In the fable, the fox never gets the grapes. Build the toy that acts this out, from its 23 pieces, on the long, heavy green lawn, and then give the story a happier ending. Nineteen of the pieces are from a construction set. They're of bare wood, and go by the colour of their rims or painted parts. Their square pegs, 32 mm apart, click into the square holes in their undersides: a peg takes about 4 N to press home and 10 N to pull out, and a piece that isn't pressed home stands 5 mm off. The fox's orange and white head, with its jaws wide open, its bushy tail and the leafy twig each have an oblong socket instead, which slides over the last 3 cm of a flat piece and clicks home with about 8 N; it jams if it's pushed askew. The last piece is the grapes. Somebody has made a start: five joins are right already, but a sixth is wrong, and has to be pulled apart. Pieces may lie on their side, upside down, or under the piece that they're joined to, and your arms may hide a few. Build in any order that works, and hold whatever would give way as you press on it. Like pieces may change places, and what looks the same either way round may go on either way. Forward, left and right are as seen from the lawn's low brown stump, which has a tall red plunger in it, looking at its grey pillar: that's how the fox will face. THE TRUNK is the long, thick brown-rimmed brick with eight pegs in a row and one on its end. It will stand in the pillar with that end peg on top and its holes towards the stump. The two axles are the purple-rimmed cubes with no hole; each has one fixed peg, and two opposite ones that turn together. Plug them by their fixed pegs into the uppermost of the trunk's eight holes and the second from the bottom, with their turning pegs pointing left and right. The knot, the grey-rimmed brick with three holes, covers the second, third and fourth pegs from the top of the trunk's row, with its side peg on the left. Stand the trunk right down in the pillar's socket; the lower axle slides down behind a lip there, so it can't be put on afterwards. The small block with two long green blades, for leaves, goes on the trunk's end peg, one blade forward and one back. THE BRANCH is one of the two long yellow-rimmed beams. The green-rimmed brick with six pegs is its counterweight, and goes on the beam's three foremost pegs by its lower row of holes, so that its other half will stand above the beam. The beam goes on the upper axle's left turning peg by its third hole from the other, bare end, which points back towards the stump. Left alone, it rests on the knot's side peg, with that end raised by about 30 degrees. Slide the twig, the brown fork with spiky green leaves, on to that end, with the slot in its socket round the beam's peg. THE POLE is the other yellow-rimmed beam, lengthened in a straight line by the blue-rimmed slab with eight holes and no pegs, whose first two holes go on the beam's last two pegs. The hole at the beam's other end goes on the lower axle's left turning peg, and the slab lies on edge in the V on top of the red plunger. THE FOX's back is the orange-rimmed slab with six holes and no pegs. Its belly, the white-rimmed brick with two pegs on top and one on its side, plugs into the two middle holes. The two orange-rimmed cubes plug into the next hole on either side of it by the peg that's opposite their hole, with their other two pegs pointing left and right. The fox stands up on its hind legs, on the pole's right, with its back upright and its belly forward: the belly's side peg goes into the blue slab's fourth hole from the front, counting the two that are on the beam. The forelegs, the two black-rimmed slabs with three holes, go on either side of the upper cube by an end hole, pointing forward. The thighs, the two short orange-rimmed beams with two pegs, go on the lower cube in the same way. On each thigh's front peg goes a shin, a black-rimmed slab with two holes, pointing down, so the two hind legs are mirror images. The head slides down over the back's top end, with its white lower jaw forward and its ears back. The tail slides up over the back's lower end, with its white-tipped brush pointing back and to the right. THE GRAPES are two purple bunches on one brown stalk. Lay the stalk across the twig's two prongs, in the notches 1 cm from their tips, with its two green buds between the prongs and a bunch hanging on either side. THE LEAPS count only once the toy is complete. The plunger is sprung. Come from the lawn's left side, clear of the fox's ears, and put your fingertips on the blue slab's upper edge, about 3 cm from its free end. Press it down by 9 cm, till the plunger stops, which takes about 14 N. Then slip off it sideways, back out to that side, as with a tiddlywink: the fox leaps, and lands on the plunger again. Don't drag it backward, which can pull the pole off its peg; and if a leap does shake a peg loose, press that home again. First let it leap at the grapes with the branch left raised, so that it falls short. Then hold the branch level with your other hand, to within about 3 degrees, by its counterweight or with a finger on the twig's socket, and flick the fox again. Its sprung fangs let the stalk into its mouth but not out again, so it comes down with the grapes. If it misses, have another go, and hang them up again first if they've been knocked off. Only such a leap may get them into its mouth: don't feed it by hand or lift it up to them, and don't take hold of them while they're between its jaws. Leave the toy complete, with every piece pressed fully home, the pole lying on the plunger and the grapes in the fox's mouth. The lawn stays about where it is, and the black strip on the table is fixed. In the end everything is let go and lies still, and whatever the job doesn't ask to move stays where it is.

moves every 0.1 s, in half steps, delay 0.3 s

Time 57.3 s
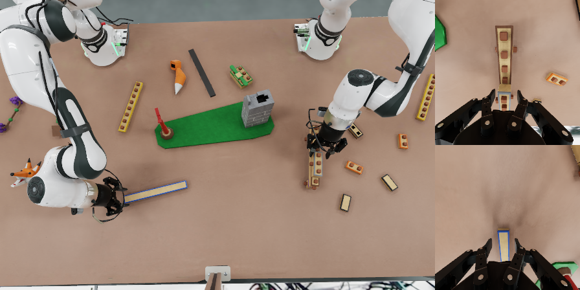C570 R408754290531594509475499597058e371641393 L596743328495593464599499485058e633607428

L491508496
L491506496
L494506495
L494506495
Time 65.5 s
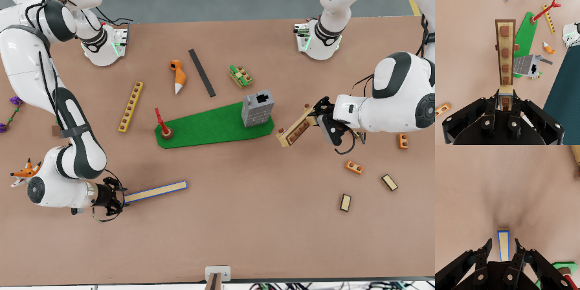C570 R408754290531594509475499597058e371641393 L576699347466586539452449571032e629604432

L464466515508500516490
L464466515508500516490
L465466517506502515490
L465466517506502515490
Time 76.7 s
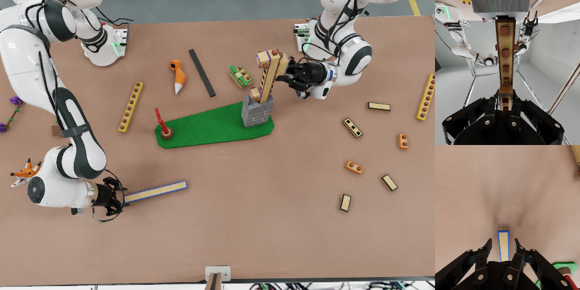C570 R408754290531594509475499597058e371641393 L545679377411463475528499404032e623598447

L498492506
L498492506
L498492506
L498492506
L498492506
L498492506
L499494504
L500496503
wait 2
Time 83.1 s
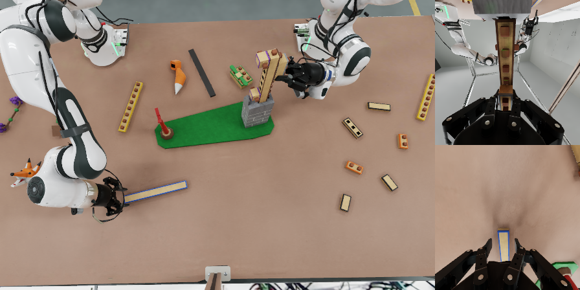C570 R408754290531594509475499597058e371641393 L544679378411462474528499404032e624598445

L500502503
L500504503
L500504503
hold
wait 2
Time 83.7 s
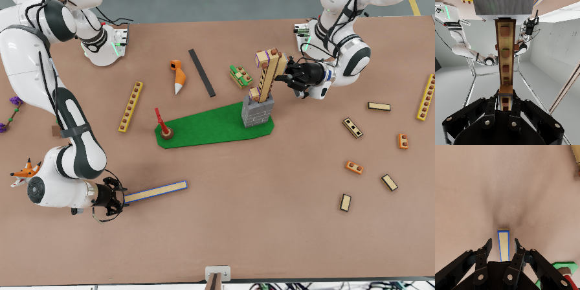C570 R408754290531594509475499597058e371641393 L544680378411462475528499404032e624598445

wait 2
L503502500
L503504500
L503504500
L504504498
L504504498
L504504498
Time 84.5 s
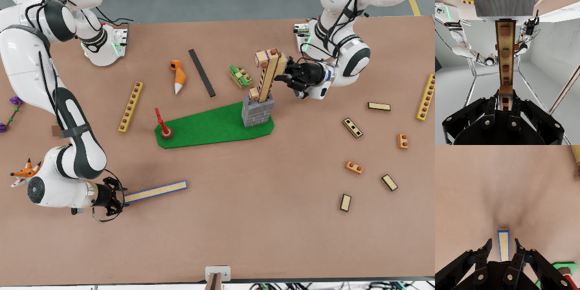C570 R408754290531594509475499597058e371641393 L544680378411462475527498404032e624599445

L504504498
L504504498
L504504498
L503504500
L503504500
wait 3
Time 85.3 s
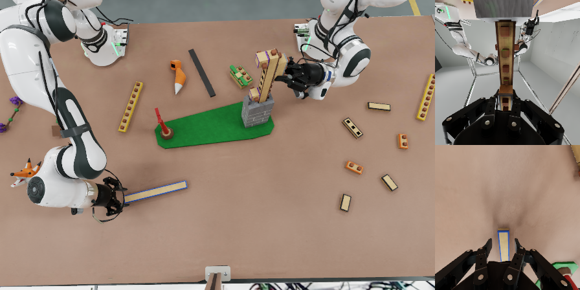C570 R408754290531594509475499597058e371641393 L544680378411462475527499404032e625599444

L502504501
L502506501
L502506501
L502506501
L502506501
L502506501
L502506501
L500506503
L500504503
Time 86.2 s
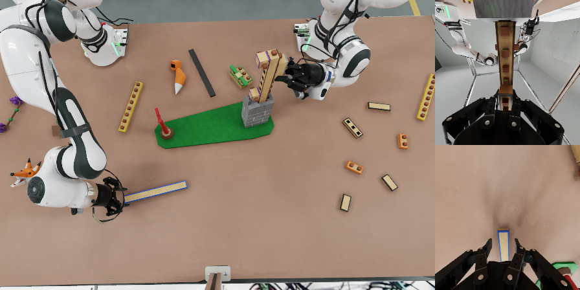C570 R408754290531594509475499597058e371641393 L544680378411461475527499404032e625599443

L500504503
L500504503
L500504503
L500504503
L500504503
L500504503
L500508503
L500512500
L500518500
L500524500
L500530500
L500530497
L501516496
L499512494
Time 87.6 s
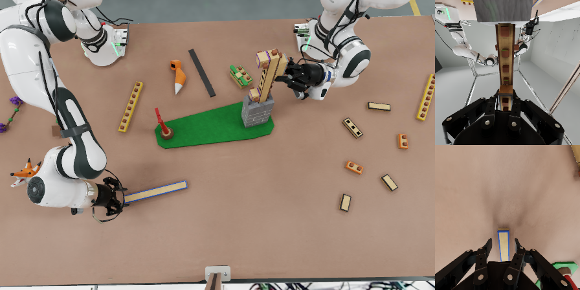C570 R408754290531594509475499597058e371641393 L545682379411463475528497404032e626599442

L496518495502500501490
L496524495502500497490
L496524495
L496524495504500495490
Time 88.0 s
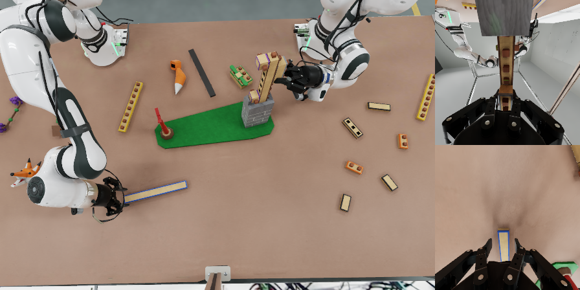C570 R408754290531594509475499597058e371641393 L545685379411462476528497404032e629601439

L496524495505498494490
L496524495505498494490
L498516493504500498490
L498510493503500500490
L499510494
L499510494
L498510493
L498510493
L498510493
L499510494
L499510494
L499510494
L499510494
L499510494
L499510494
L499510494
L499510494
L492508494503500492490
L485508494504502488490
L490512500500504490490
L494518505494506491490
L500524503497508498490
L507530498502508501490
L507528490510504503490
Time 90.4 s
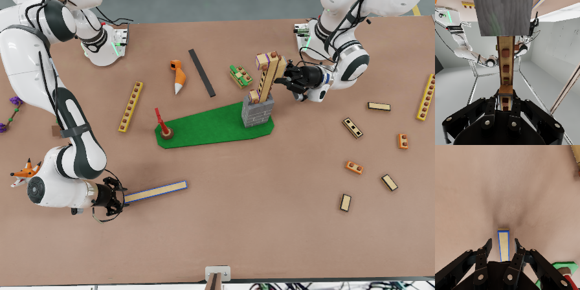C570 R408754290531594509475499597058e371641393 L545685379411462476527496404032e630602437

L505528484516500502490
L499526482518496493490
L493526480518492486490
L488526486514490481490
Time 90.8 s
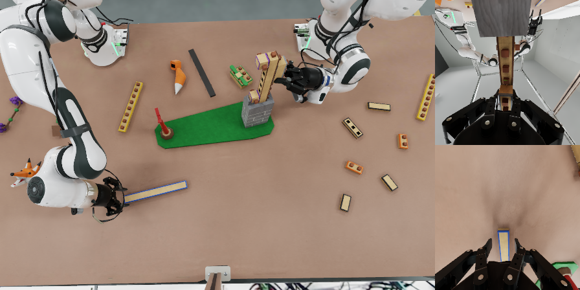C570 R408754290531594509475499597058e371641393 L545685379410460481523495403032e632603435

L483526492507488478490
L489526502502488481490
L498506509495488494490
L498506509495490496490
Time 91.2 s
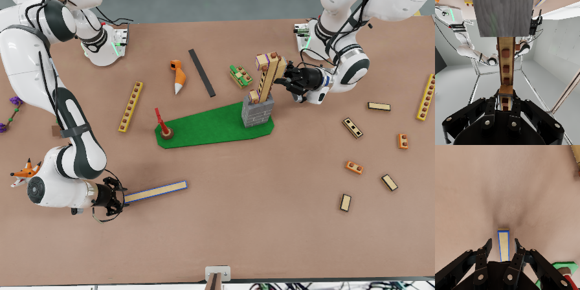C570 R408754290531594509475499597058e371641393 L544686379410462479524497403032e632603435

L500506503501494498490
L502504497507498500490
L501504496507500500490
L502498497508500503490
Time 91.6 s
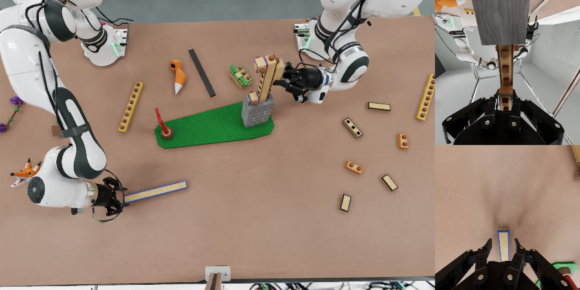C570 R408754290531594509475499597058e371641393 L544687379409464477526495404032e631602436

L504490495505500506490
L504490495505500506490
L504490495505500506490
L502490497506500505490
L502490497505500504490
L502490497505500504490
L502490497505500504490
L502490497505500504490
L502490497505500504490
L502490497505500504490
L500490497
L500490497
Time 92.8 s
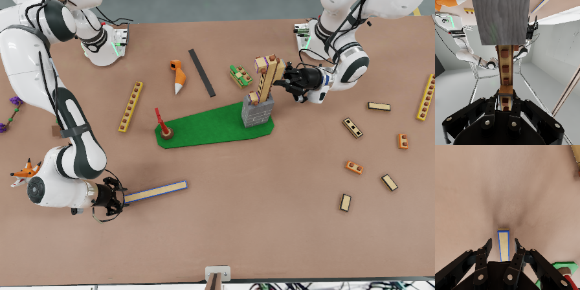C570 R408754290531594509475499597058e371641393 L544687379410464477526496404032e631602436

L498490499
L498490499
L498498499
L498508499502500501490
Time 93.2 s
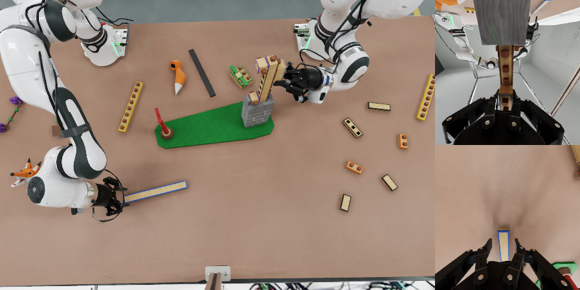C570 R408754290531594509475499597058e371641393 L545687378410464476526497404032e631602436

L498512499503500500490
L497518500504500498490
L497522500504500495490
L497526500504498495490
L497526500504498495490
L497526500504498495490
L497526500504498495490
L497526500504498495490
L497512500503500500490
L498498499500500503490
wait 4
L498498499500500503515
L498498499500500503515
L498498499500500503515
L498498499499500502508
hold
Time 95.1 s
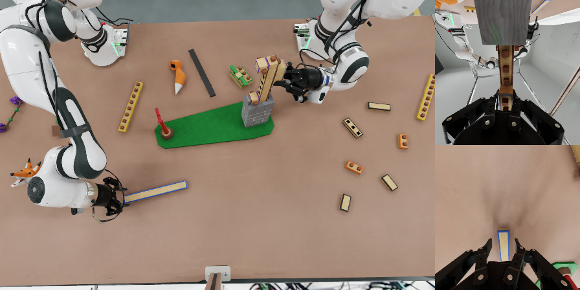C570 R408754290531594509475499597058e371641393 L545687378410464476526498404035e632603436

hold
L498496499
L498496499
L498496499
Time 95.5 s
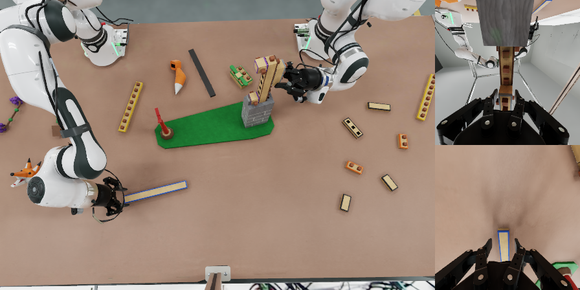C570 R408754290531594509475499597058e371641393 L545688378410463476527499404047e633603435

hold
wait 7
L498500503
L496502505
L498502506
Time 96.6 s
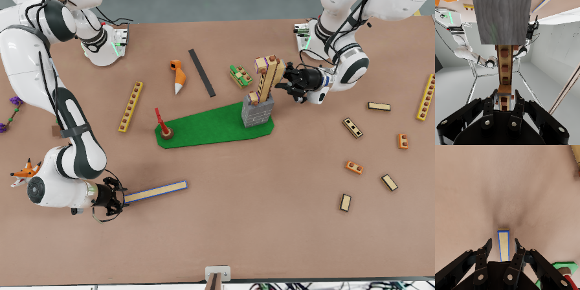C570 R408754290531594509475499597058e371641393 L545687378411463476527499404047e633603435

L498502506
L498502506
L498502506
L498502506
L514508508
L530514513
L556526519
L578536523
L571532518502496504500
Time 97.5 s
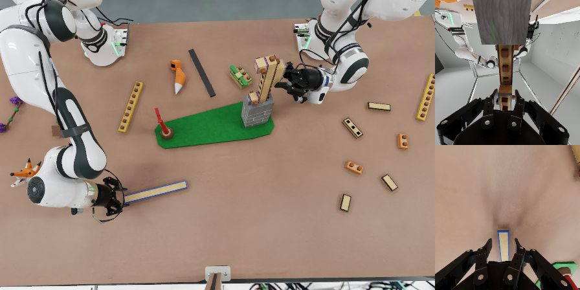C570 R408754290531594509475499597058e371641393 L545687379410463477526497403047e633603435

L566540529504494505500
L556546542502494507500
L550550550502494507500
L540538537504494505500
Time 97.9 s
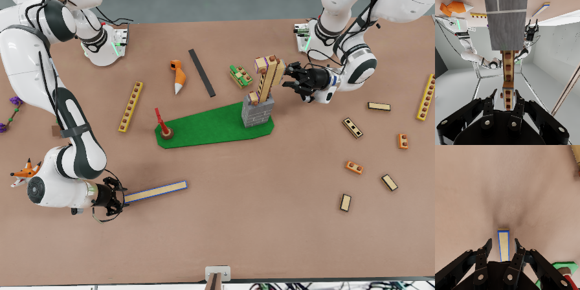C570 R408754290531594509475499597058e371641393 L553692382409464479524496403047e638605434

L533536532504494505500
L529532532503496502500
L526532532
L526530529
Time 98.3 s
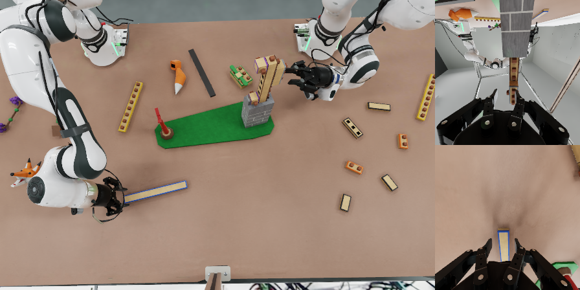C570 R408754290531594509475499597058e371641393 L560698388410463478525496403047e645609430

L521528526
L517526520
L514526521
L513526520
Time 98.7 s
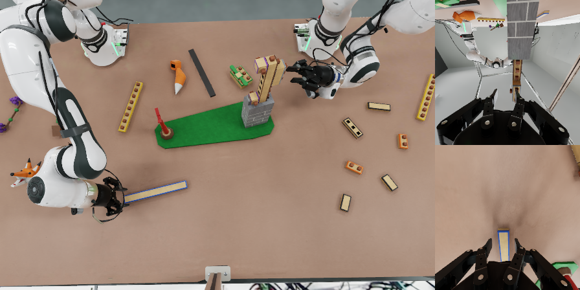C570 R408754290531594509475499597058e371641393 L563701392410462478525496403047e650612428

L513526520
L514526518
L512524517
L509520512
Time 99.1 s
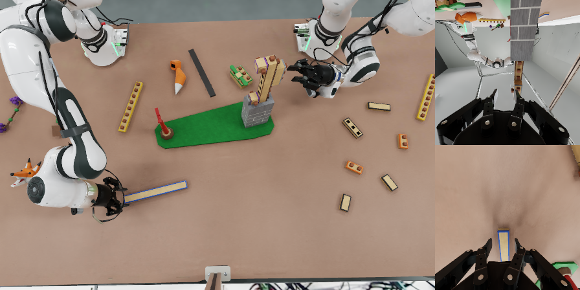C570 R408754290531594509475499597058e371641393 L565702394410461478525496403047e652614427

L506516509e504504495
L504514508e500502497
L504514508
L500512510
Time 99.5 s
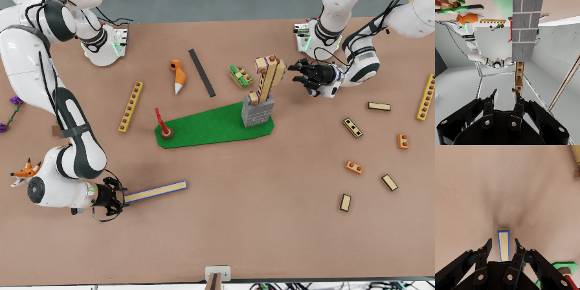C570 R408754290531594509475499597058e371641393 L566704396411461478526497403047e654615426

L499510512
L499510512
L499510512
L499510512
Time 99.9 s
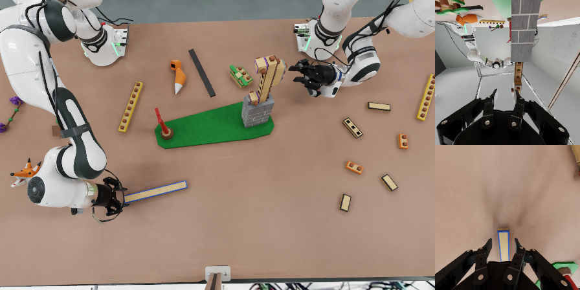C570 R408754290531594509475499597058e371641393 L566704395411462477527497404047e654615426

L497510510
L497510510
L497510510
L498508509
L500508507
L500508507
L500508507
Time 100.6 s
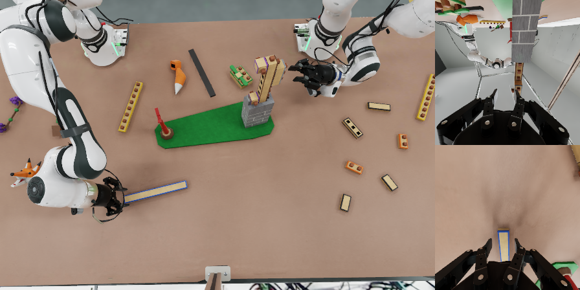C570 R408754290531594509475499597058e371641393 L566705396411462476527497404047e654615426

L497508508
L497508508
L498506506
L498506506
L499506504
L499506504
L499506504
L499506504
L499506504
L498506503
L498504503
L498504503
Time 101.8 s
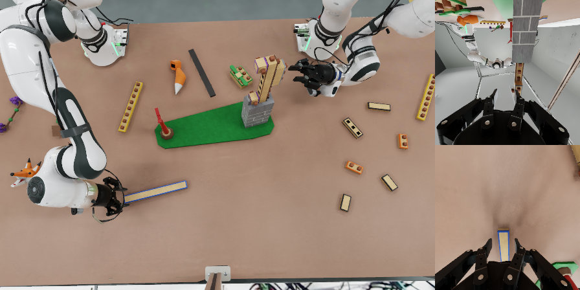C570 R408754290531594509475499597058e371641393 L567705396411462476527497404047e654615426

L499504502
hold
hold
hold
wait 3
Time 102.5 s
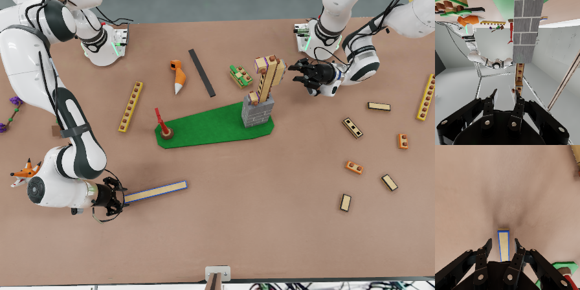C570 R408754290531594509475499597058e371641393 L566705397411462476527498404047e654615426

hold
R506508499
R510516500
R510516500
R510520500
R510520497
R510520497
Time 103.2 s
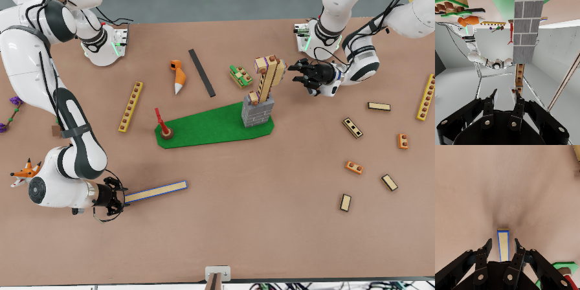C570 R409755290532594510475498597058e371641392 L566706397410463476527498404047e654615426

R510520497
R511520496
R511520496
R509516494
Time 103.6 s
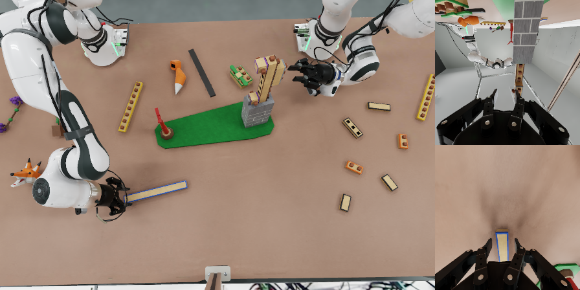C570 R410758291532594511475497597058e371643392 L566706397410463476527498404047e654615426

R506510495
R506506495
R505502494
R504500495
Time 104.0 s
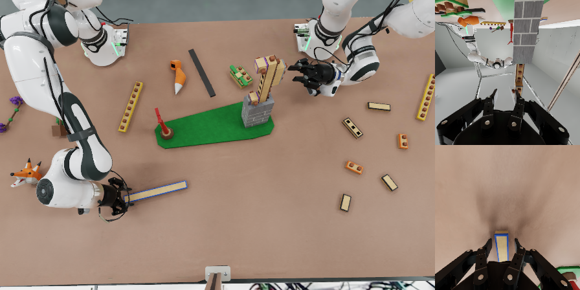C570 R411760291532594511475497597058e371644391 L566706397410463476527498404047e654615426

R504502495
R505502496
R505502496
R505502496
R505502496
R504502495
R502502497
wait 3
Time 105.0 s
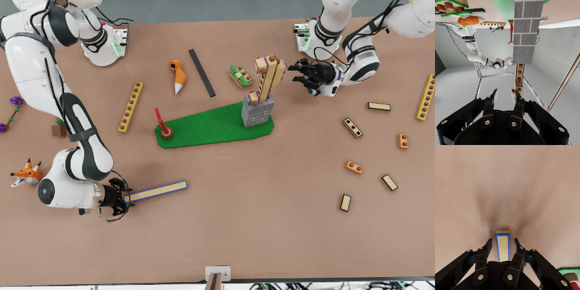C570 R411761290532594510475498597058e371644391 L566706397410463476527498404047e654615426

hold
R497502500500500500460
R499502502500500500460
R499500502500500500460
R500500500500500500461
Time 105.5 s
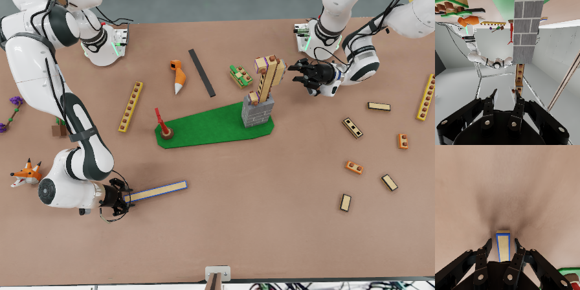C570 R412761290532594510475499597057e372644391 L566706397410463476527498404047e654615426

R500500500500500500469
R500500500500500500469
R500500500500500500469
hold
